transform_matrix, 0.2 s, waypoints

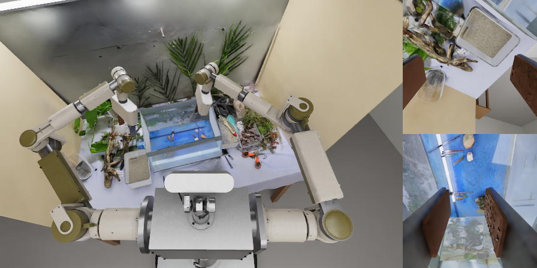R 573 32 267, -4 23 -97, -99 -16 0, 31. L 452 354 327, -17 15 -98, -70 -72 1, 80. Camera -148 -18 1255, 52 3 -85, 1 -100 -2
right matrix: 0.160 -0.986 -0.041 0.573 -0.959 -0.165 0.232 0.032 -0.236 0.002 -0.972 0.267; gripper: 0.031
left matrix: 0.699 -0.696 -0.166 0.452 -0.680 -0.718 0.147 0.354 -0.222 0.010 -0.975 0.327; gripper: 0.080

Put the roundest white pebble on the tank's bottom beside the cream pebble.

right matrix: -0.555 -0.830 0.057 0.635 -0.820 0.557 0.134 -0.107 -0.143 0.028 -0.989 0.287; gripper: 0.032
left matrix: 0.695 -0.699 -0.165 0.452 -0.684 -0.715 0.147 0.351 -0.221 0.011 -0.975 0.327
